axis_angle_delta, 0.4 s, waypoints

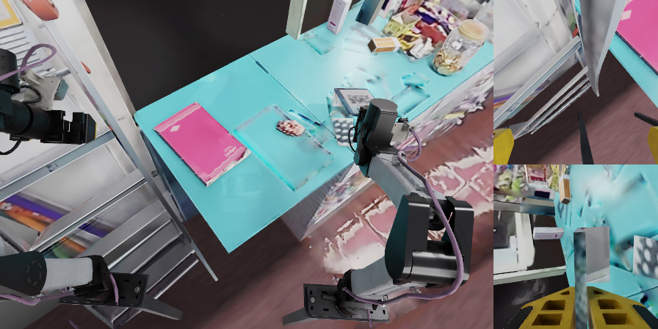R 468 -372 188, 87 -29 -39, -42 -2 -91, 6. L 274 357 300, 46 -1 -89, 2 -100 2, 94. Camera -90 -42 827, 50 1 -86, 5 -100 2

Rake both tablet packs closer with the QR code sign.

right position: -0.3 0.2 0.7; rotation: -0.49 0.27 0.83 3.5; gripper: 0.0
left position: 0.0 0.0 0.0
